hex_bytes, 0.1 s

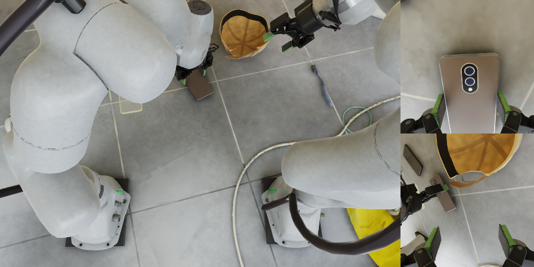R 268 737 591, -57 82 -1, 82 57 1, 87. L 5 906 566, -4 100 0, 87 4 50, 78. Camera 920, 3 94 35, 100 -4 0

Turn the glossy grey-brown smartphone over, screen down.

8008008008008008000007FE7FB803800800800923
